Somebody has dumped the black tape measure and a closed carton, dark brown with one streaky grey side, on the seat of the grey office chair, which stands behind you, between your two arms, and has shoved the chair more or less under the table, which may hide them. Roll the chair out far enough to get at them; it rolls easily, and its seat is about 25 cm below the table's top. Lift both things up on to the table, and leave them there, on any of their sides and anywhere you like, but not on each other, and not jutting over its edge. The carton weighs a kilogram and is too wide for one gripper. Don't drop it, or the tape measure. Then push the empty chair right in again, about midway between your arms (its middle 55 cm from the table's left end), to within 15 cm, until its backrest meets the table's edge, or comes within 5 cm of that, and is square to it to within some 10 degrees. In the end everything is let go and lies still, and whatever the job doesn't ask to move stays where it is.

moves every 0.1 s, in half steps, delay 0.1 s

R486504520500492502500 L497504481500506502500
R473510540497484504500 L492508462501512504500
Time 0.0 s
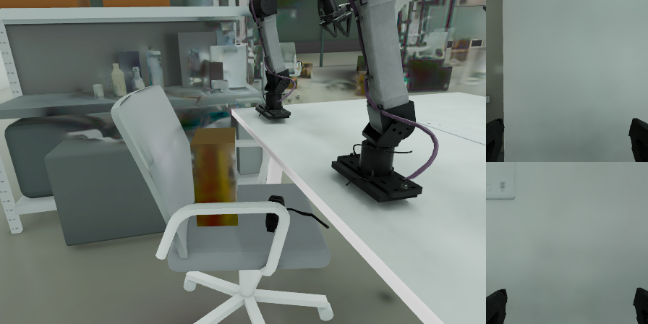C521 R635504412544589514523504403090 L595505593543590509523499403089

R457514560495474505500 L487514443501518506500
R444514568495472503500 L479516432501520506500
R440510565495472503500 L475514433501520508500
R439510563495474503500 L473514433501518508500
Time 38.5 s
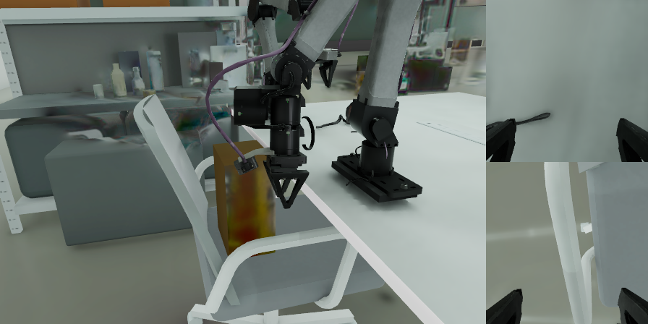C521 R519577399495599484498516599068 L552540506514593467410499457072

R403452557528528547491 L461498465493500493500
R405450557528530547491 L454500462493498493500
R403444559530534550500 L439502455493502493500
R403444555528528549500 L458502462493498493500
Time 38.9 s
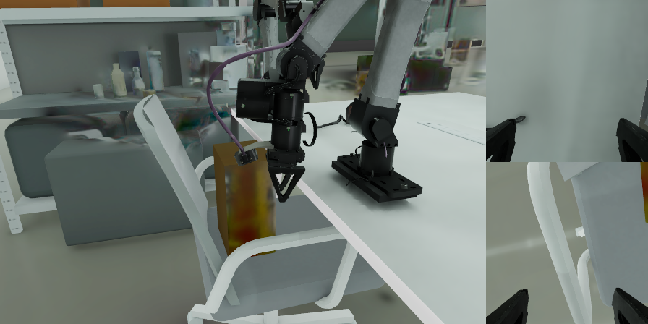C521 R519575402490599490508511599059 L541540501513592464407499464072

R403442555528530549491 L462506463493496493500
R405440557528532549491 L456508460493496493500
R405436559530534552500 L441510453491498492500
R407438555528528549500 L456508460493496495500
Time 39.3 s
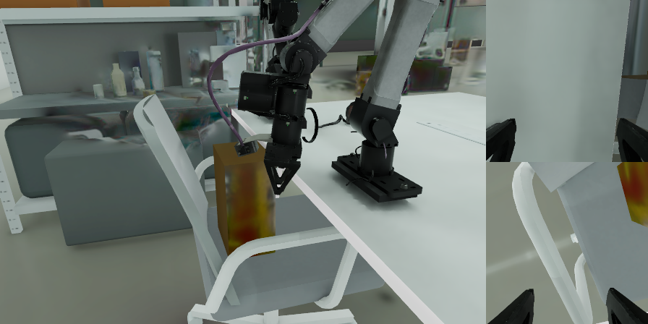C521 R518573404485599496518507598051 L533541498513591462406500467072

R408438553528530549492 L459506456491494494500
R407436555530532550492 L453504452489494494500
R407430557532534552495 L438504445487496494500
R408432553528530551500 L452498449487494496500
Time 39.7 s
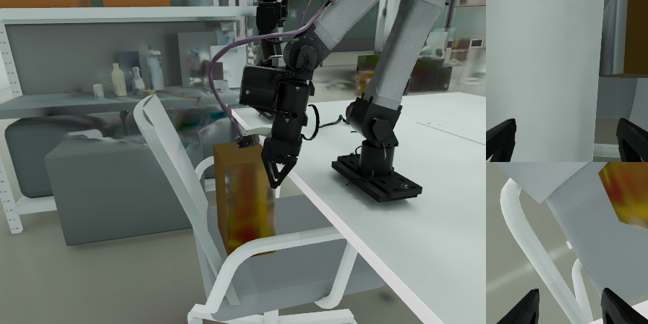C521 R517571407482598503529502596043 L523544494513591461405501470072

R408430553528532551492 L455492444485492495500
R408428553530534552492 L447490440483492495500
R407426555532536552500 L432494436483496495500
R408426551528530551500 L448494447485494495500
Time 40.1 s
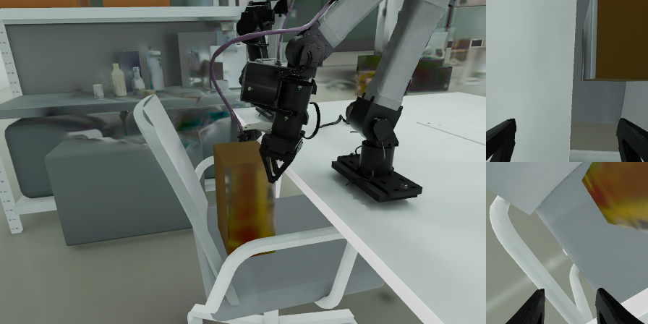C521 R517570409479597511539498592036 L512545489514590458404502472072

R406422553527532553493 L450494447485494495500
R404420553529534556493 L445494444485494495500
R404418553531538556500 L429498439483496495500
R403418548529532556500 L446498448485496495500
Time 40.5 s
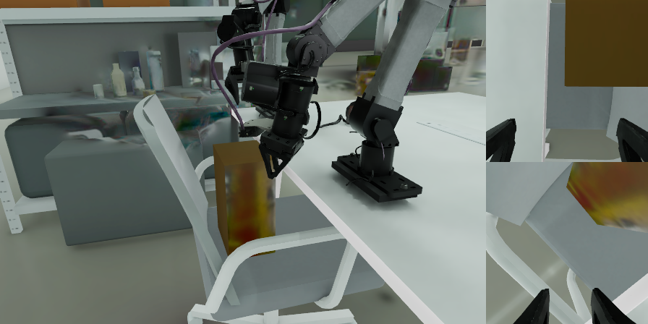C521 R517569412479596519549493587029 L502546484514588455403502474072

R402416552529536556493 L451498451485494495500
R402414552531540558493 L455496452487494496500
R402414550531540558500 L453496452487496496500
R404414553533544556494 L470498460489496496500
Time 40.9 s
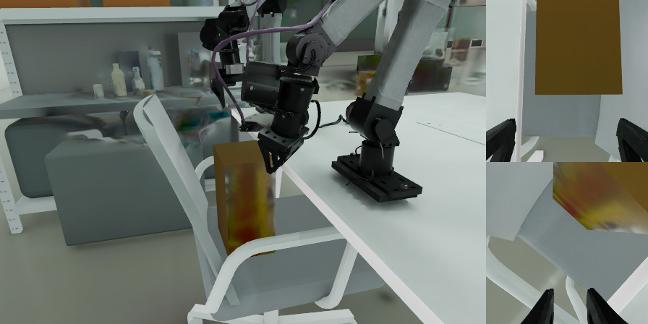C521 R516567414478593530561490578023 L492547479513586451403501476072

R405414557533552556494 L491496472490494496500
R407410559535556559490 L502494476492494497500
R409410560536556561493 L502494478492494497500
R414416552533544558500 L500494478492494497500
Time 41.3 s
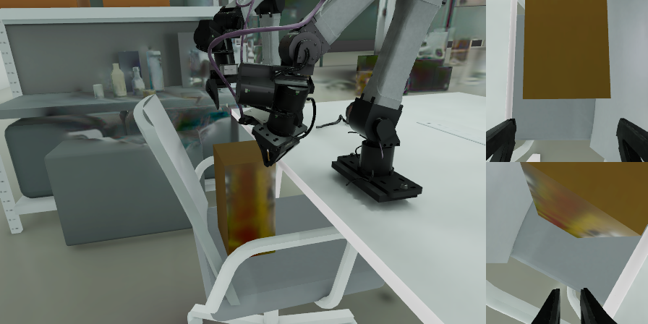C521 R515565417481589541574486565012 L490548478514586451403501475072

R415418548531540556500 L500494478492494497500
R415420546531538554500 L501496482494496497500
R413418546531538554500 L502500490
R416422541529530554500 L501502496
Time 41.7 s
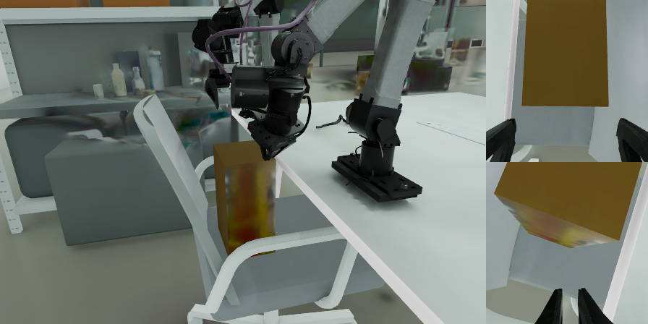C521 R514563421485584552586485549011 L490547476516584448404502473072

R420422541529530554490
R420424541530530552490
R419426537528524549500
R420430531524518549500
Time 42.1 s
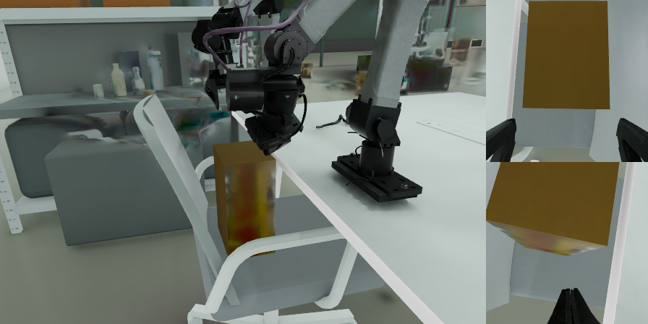C521 R513562422488581557591486539000 L490547475516584448404502473072

R422432527523512546500
R423434525523508544500
R419434525523506544500
R419434525523504544500
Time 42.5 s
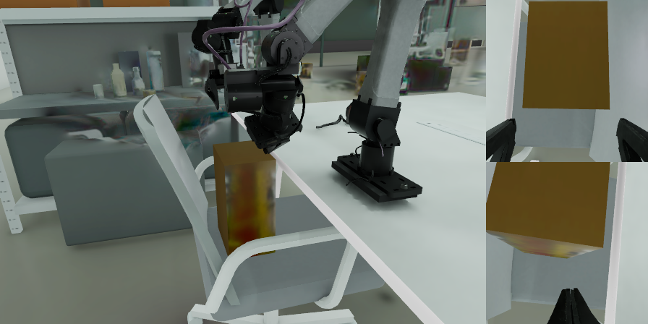C521 R513561423489580559593487535000 L490547475516584448404502473072

R425440524520504540500
R441454523519504534500
R458466519516502527500
R469474515513502520500
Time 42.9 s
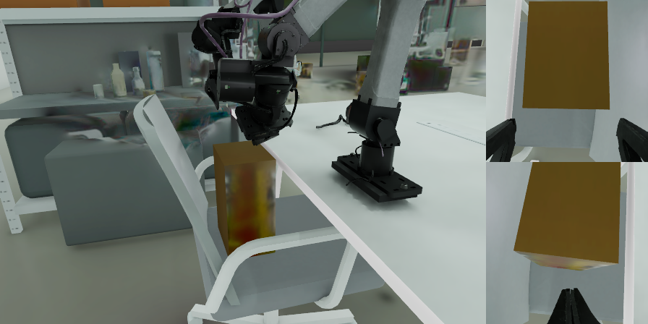C521 R506556424481575563594496534000 L490547475516584448404502473072

R480480511510502514500
R489488506505500509500
R493492503
R498496500
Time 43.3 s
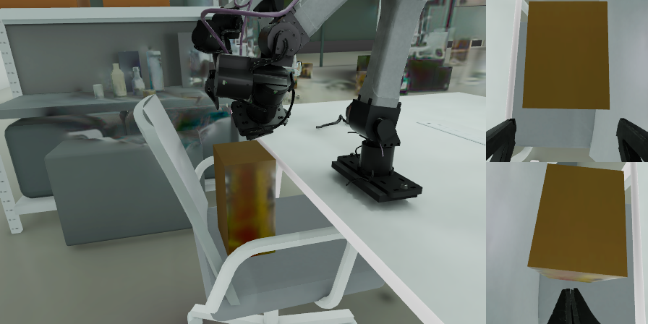C521 R504554426476571566594500533000 L490547475516584448404502473072

R500502500
R504504499
R504506499
R504506499
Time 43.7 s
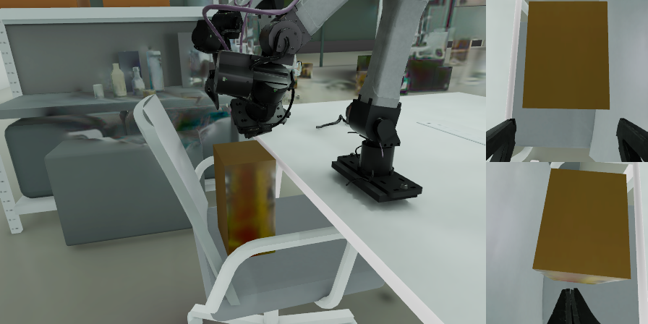C521 R503553426475571566594502534000 L490547475516584448404502473072

R504506499
R504506499
R504504499
R504506499
R504504501
R504504501
R504504499
R504520501 L500518502492500499500
R506534501500500498500 L500534502485500495500
R506546501 L503550505479500494500
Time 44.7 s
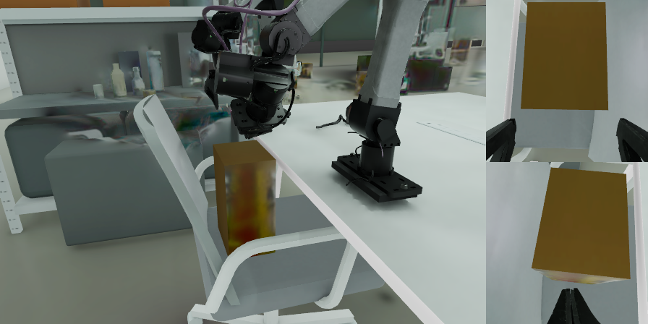C521 R504555426476571566594501534000 L489549476516583446404501474072

R502548502502498500500 L508552503475500492500
R494546501 L507542495468498495500
R492542501503498507500 L504536489466498494500
R489540502503498507500 L504534487466498494500
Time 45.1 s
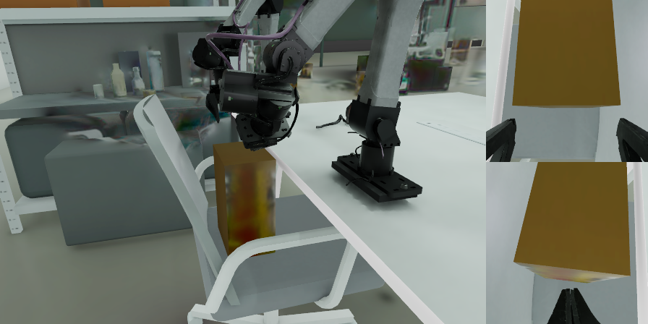C521 R506563426477571566594498535000 L490559479518577439403502475072

R489538502503498507500 L504534487466498494500
R489536502503498507500 L506532489466498494500
R489534502505498507500 L506530491468498495500
R491532505505498507500 L504526490468498495500
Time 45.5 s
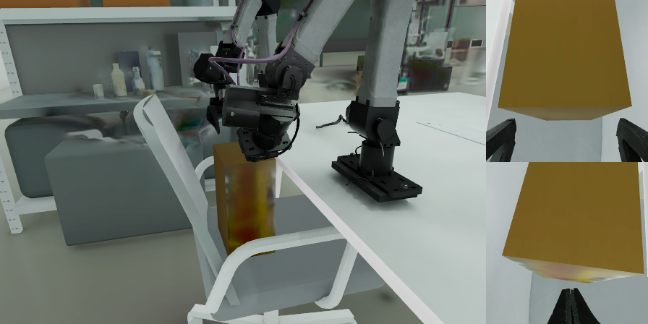C521 R506568426476571566593498536000 L490566479519571432403502475072

R491532505505498507500 L504522490468498495500
R491528505505498507500 L506520491468498495500
R491528505505498507500 L507520493470496495500
R491528505507498507500 L509518493470496495500
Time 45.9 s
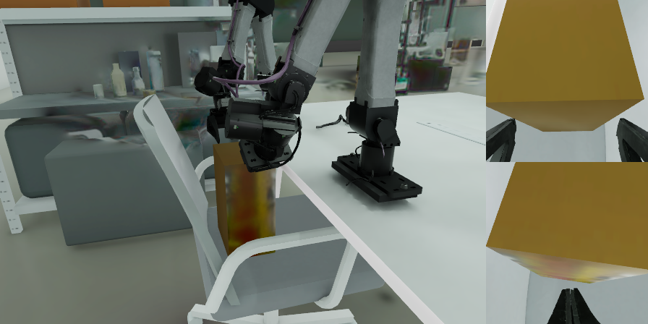C521 R507574426475571566593499537000 L489573479520562425403502476072

R491528507507498507500 L507518495472496497500
R491526507507500505500 L509516497472498497500
R491522507507500507500 L509514497472498497500
R491522507507500507500 L509512497472498495500
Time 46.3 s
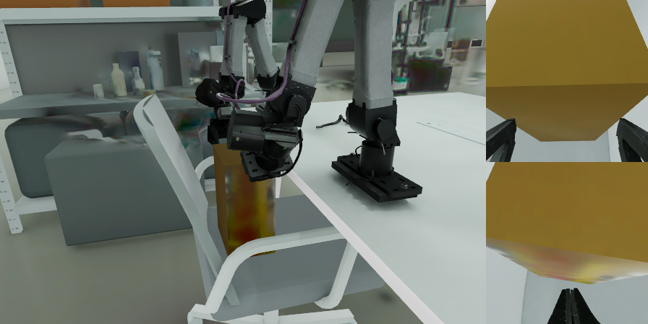C521 R507580427474570566593499538000 L489580479521554418403502476072

R495524507507498507500 L509512497472496497500
R495526507509498508500 L507510495472496497500
R492526509509500508500 L509510493474496498500
R490526510511500508500 L512510492474496498500
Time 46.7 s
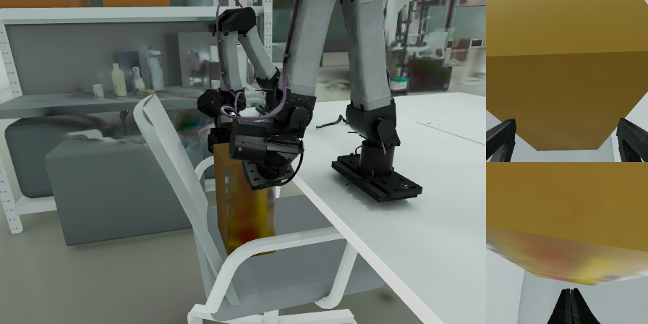C521 R508584427473569567592498539000 L489585479522547414403502476072

R488524512512500510500 L510508490474496498500
R489522518516500513500 L510504479472496499500
R487520526522502514500 L511500469471496501500
R484502534526504517500 L514482464473494504500
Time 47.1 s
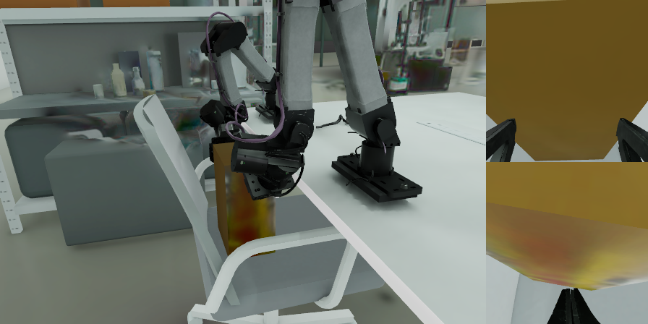C521 R508590428472566570592497539000 L490591478523539411403503476072

R481486537525508518500 L516466464477492506500
R482472535525508520500 L519458469481490507500
R488466534525510518500 L517448470478488510500
R491456541531514519500 L518434465471484515500
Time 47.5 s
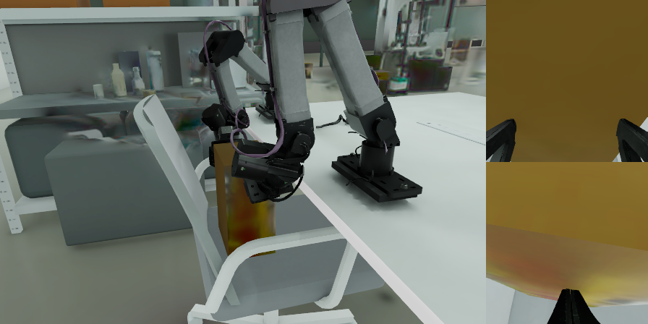C521 R507592432470560574592498539000 L490591475523534409403501476072

R491456539530514517500 L518436465471484515500
R492456537530514517500 L516436466473486516500
R494456535528516517500 L518436467473486516500
R494456535528516517500 L518438468473486518500
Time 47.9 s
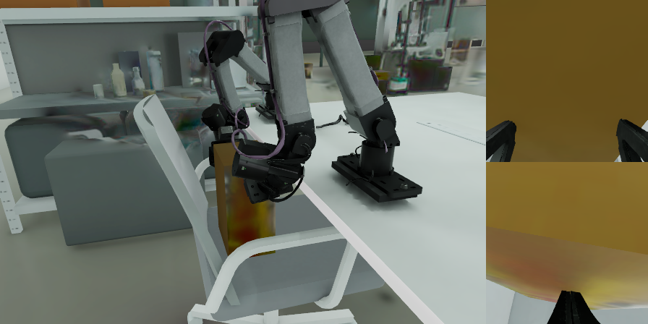C521 R507591432470560574592498539000 L490591474523534409403502476072

R494456535528516517500 L518438468473486518500
R494456535528516517500 L518438468473486518500
R494456535528516517500 L518438468473486518500
R494456535528516517500 L518438468473486516500
R494440548535518522500 L522422463469484517500
R496424562544520528500 L528406456463482516500
R494412562544518528500 L525394458462482518500
R490402559544518530500 L523382461460482518500
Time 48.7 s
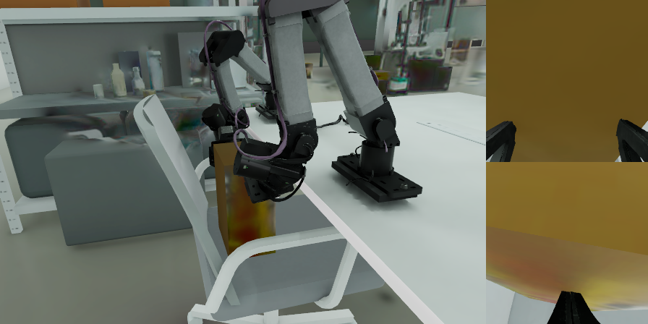C521 R507591432467559574591498542000 L490591474523533409403502476072

R486394557543520532500 L521370461458482519500
R483384554543520534500 L517358458456482521500
R481392554541522535500 L516362456455480525500
R481392554541524535500 L514358456455480527500
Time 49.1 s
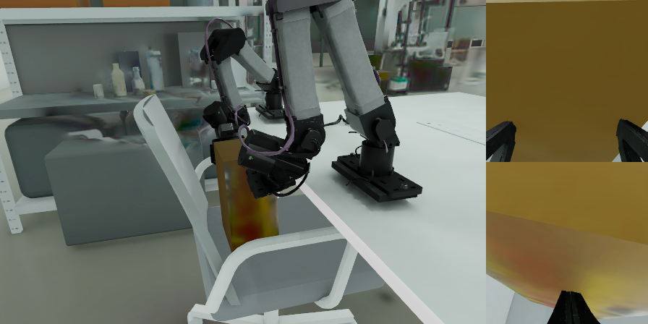C521 R507587433464557574589497546000 L491588475523533408403505478072

R483390554540524537500 L513356458455480527500
R487396555538526537500 L515362458455480527500
R489402555536528537500 L517370458455478527500
R491412555535532534500 L519382459457478527500
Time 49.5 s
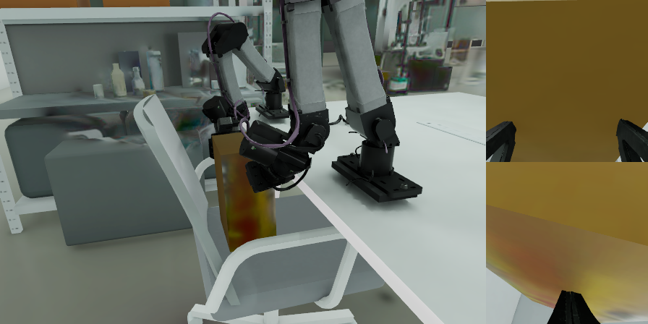C521 R506584433460555573587497550000 L490584475522532408402504478072

R493416556535532534500 L521384459457478525500
R495418556535534534500 L521384459457478525500
R495418556535534534500 L521384459457478527500
R495418556535534534500 L521384459457478527500
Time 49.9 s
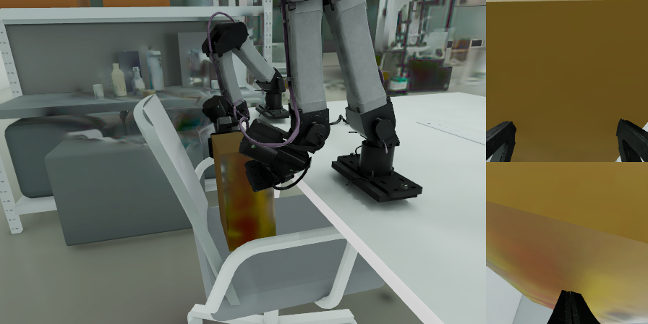C521 R505584433460555573587497550000 L490584475522532408402505479072

R495418556535534534500 L521384459457478527500
R493402556536534537500 L519372461457480527500
R489386555540532541500 L516360464457482527500
R491388555540532539500 L516362464457482527500
R492380558542532542500 L516360466457484527500
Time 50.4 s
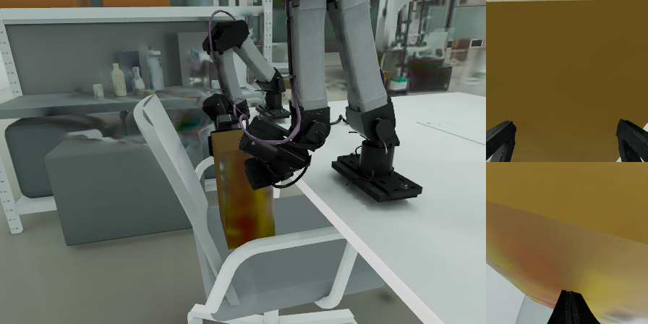C521 R505582433458554573586498551000 L489582475521531407402504479072

R492374558544534542500 L518362468457486525500
R494364558545534544500 L517358472459488526500
R492356558545536546500 L515352474459490526500
R494354558545538548500 L515348474459490527500
